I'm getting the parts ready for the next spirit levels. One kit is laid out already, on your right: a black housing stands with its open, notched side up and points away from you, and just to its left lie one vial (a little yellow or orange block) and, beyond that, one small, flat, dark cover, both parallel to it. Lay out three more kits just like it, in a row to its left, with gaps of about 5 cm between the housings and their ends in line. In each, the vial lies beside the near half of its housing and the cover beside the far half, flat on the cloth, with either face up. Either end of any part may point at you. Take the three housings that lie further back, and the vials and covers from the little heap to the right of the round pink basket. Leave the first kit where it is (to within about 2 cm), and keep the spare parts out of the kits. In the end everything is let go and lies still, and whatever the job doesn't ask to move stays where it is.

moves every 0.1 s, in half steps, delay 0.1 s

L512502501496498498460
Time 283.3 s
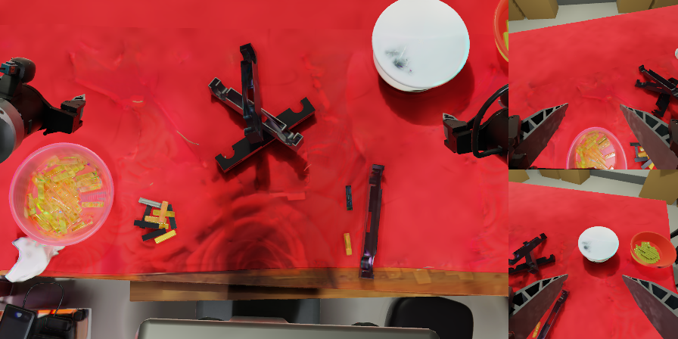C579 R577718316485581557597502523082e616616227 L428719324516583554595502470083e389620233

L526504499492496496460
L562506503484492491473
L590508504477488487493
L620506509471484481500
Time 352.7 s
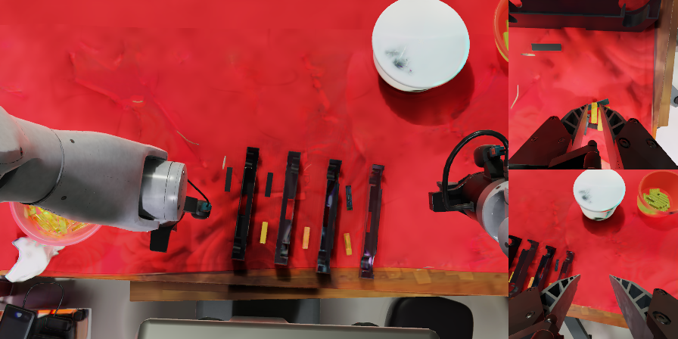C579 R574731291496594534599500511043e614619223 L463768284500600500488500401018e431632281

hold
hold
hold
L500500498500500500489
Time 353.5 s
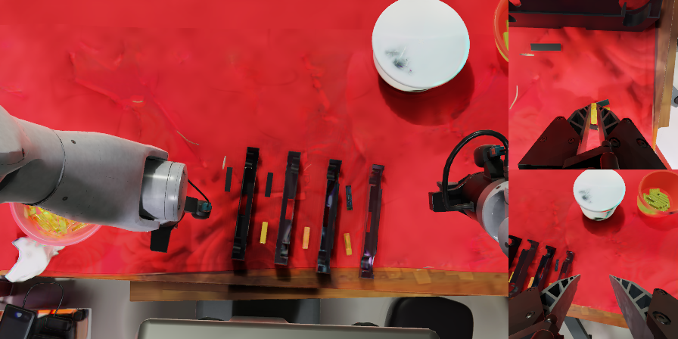C579 R574731291496594534599500511043e614619223 L464768284500600500488500401008e431632281

hold
L500490500
L500478500
L500458504500498500500
L502444506500494500500
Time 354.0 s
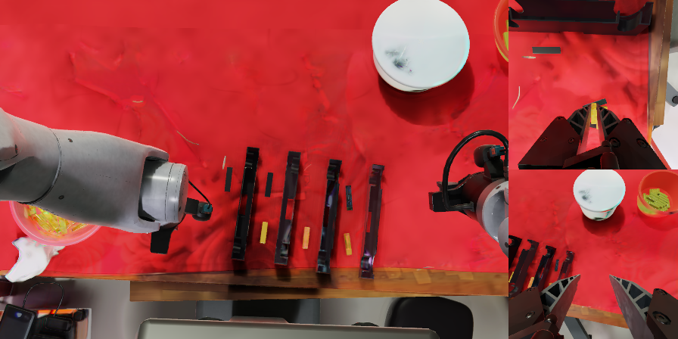C579 R574731291496594534599500511043e614619223 L464764283499600500488500401008e429630282

L516458505500478500500
L530478501498466502500
L542488494496456502500
L550490492498448502500
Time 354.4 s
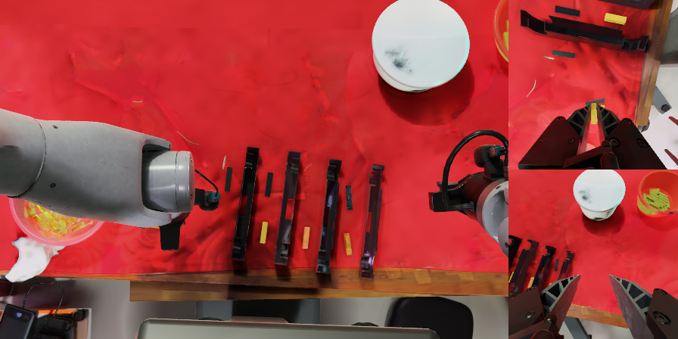C579 R574731291496594534599500511043e614619223 L469758284498600499510499401008e426629281

L540494492498460500500
L524496491498474500500
L506498498500488502500
hold
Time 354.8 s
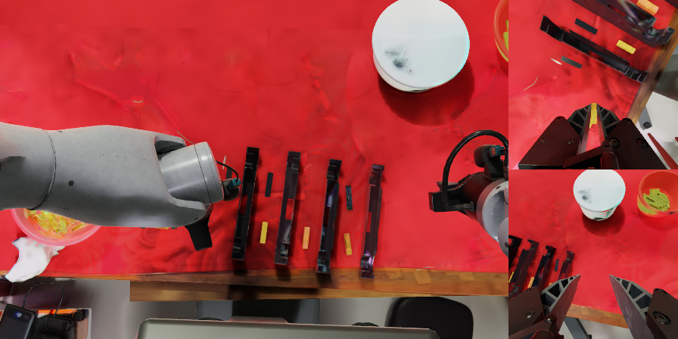C579 R574731291496594534599500511043e614619223 L475757282498600498531498405008e426632278

hold
hold
L502502500498490500500
L506502498498480502500
L514502499498460504500
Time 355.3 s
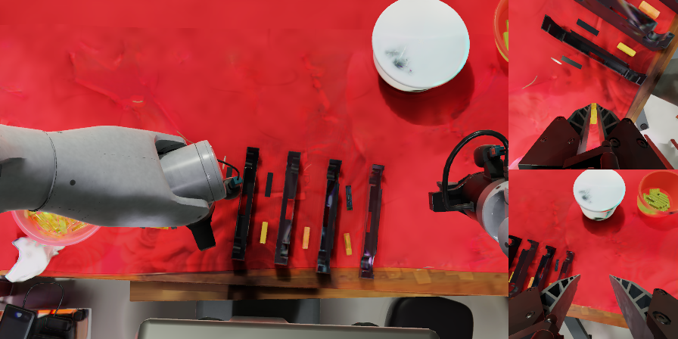C579 R574731291496594534599500511043e614619223 L475757282497600497537498407008e426634276

L522502495498442504500
L526504493496430504500
L528504491494424504500e510530466
L532504493496422504500e513528471
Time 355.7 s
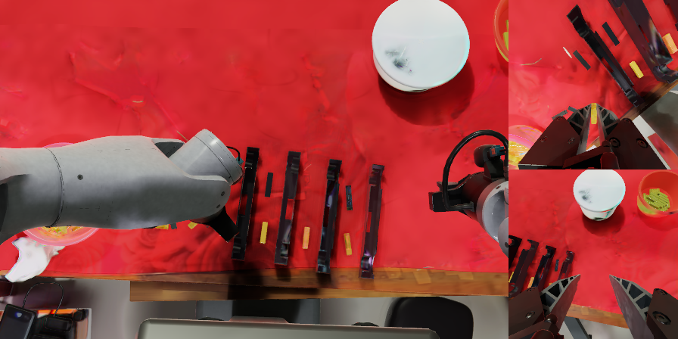C579 R574731291496594534599500511043e614619223 L480757281496600492577498436008e427640270

L534502496498424504500
L530516493496436502500
L526528495496448502500
L516546497498466502500
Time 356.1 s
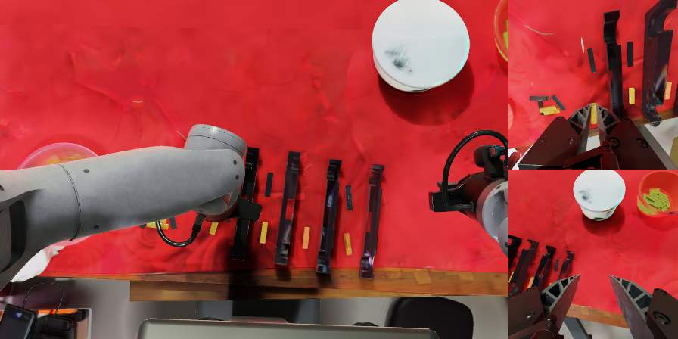C579 R574731291496594534599500511043e614619223 L485760281498599489598499478008e432645265

L510560496498484502500
L502544498500494502500
L502522498
L502508498
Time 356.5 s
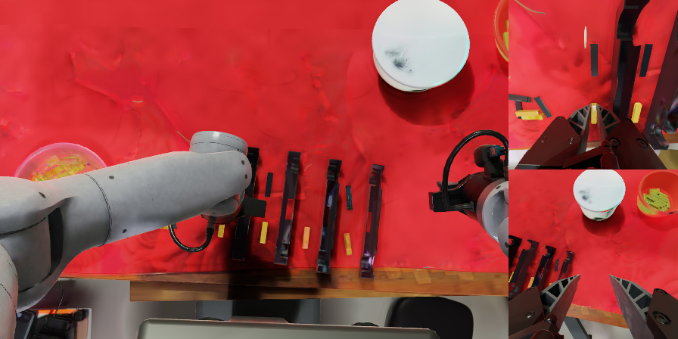C579 R574731291496594534599500511043e614619223 L486768281498599488599500486008e438648263

hold
hold
hold
L502502500500500500511
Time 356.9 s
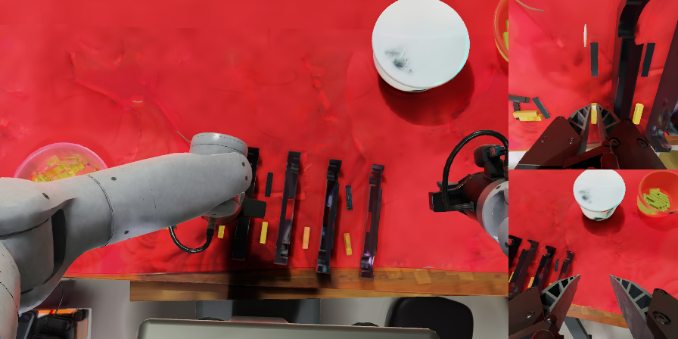C579 R574731291496594534599500511043e614619223 L486768281498599488599500485008e438649263

L500500500500500500511
L500500500500500500507
hold
hold
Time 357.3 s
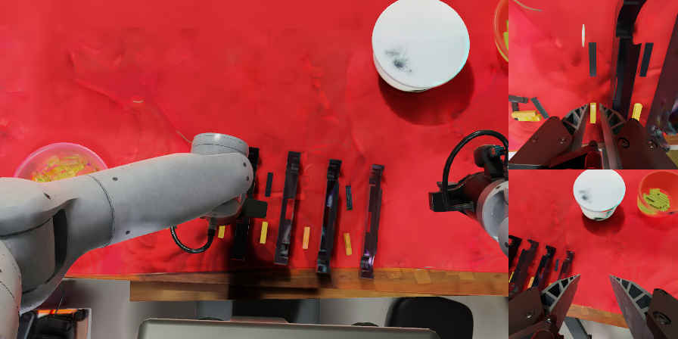C579 R574731291496594534599500511043e614619223 L487769280498599488599500485017e438649263

hold
L498484502
L498468502
L492452506502484500500
L484446509502470500500
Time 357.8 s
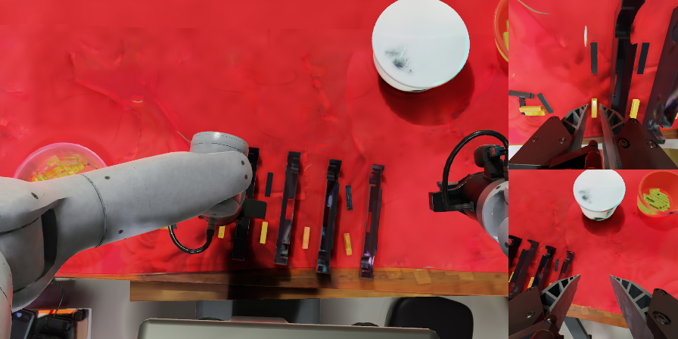C579 R574731291496594534599500511043e614619223 L486763281498599489599501490017e434648262

L465468510504450500500
L455490512506434502500
L444502507504428504500
L448502508504426502500
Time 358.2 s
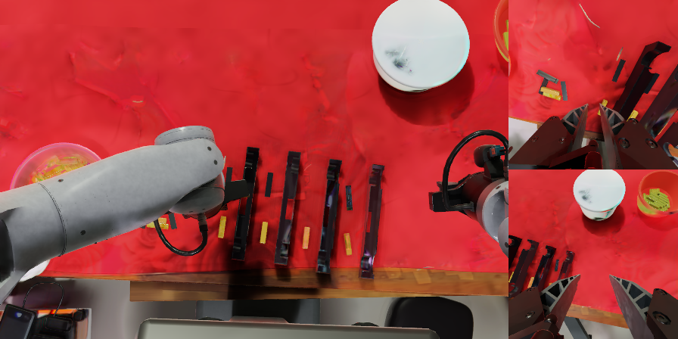C579 R574731291496594534599500511043e614619223 L478759283501600492594502533017e424647257

L446502510504424504500
L446502510504422504500
L445502512506424502500e478506447
L445502512506424502500e484506447
